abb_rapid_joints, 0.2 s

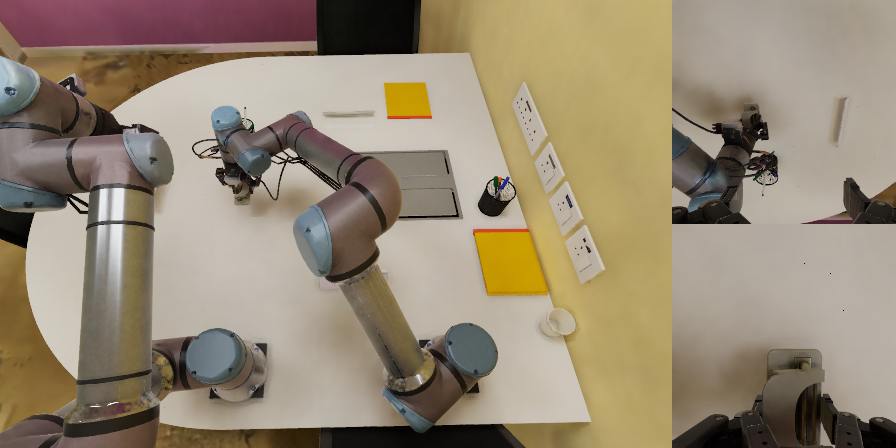R joints 126 -44 62 -111 -85 37, 548 313 80, -1 9 -100, 0 100 9, 50. L joints 95 -118 102 -102 -93 6, 380 429 476, 49 -1 -87, 3 100 0, 87. Camera -160 11 1043, 51 0 -86, -2 -100 -1
T_ROB_R: MoveAbsJ [126.4,-43.8,62.3,-111.2,-85.1,37.0], vmax, fine, tool0;
T_ROB_R: g_MoveTo 50.4;
T_ROB_L: MoveAbsJ [95.0,-118.4,101.7,-102.2,-92.9,6.2], vmax, fine, tool0;
T_ROB_L: g_MoveTo 87.1;

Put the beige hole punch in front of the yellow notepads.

T_ROB_R: MoveAbsJ [122.8,-55.9,80.4,-117.2,-85.2,38.1], vmax, fine, tool0;
T_ROB_R: g_MoveTo 10.2;
